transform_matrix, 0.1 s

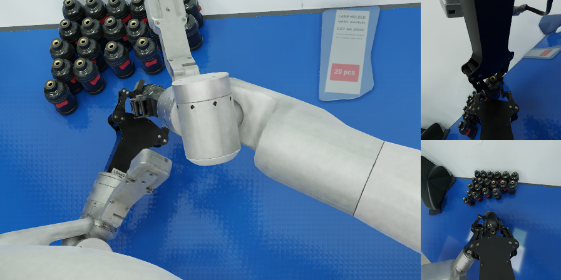R 420 62 138, 51 49 -71, 40 -86 -31, 39. L 442 84 103, 97 -24 5, -16 -76 -63, 40. Camera 5 -202 861, 42 22 -88, 10 -98 -19
right matrix: 0.765 0.399 0.505 0.420 0.130 -0.864 0.486 0.062 0.631 -0.306 -0.713 0.138; gripper: 0.039
left matrix: -0.185 -0.157 0.970 0.442 -0.605 -0.760 -0.238 0.084 0.775 -0.631 0.045 0.103; gripper: 0.040

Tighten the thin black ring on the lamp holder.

right matrix: 0.755 0.418 0.505 0.420 0.152 -0.861 0.485 0.062 0.638 -0.290 -0.714 0.138; gripper: 0.000
left matrix: -0.191 -0.159 0.969 0.441 -0.595 -0.766 -0.243 0.082 0.781 -0.622 0.052 0.106; gripper: 0.000
